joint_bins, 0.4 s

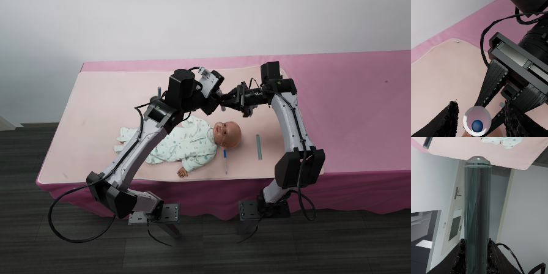R joints 3 89 93 -64 -63 111, 324 -60 324, 18 90 -40, -98 11 -18, 18. L joints -34 77 86 -30 18 7, 313 -45 382, 55 -75 -36, -81 -59 0, 39. Camera -186 21 941, 51 -2 -86, -4 -100 0

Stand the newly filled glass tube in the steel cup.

128 128 128 128 128 128 30 128 128 128 127 128 128 65
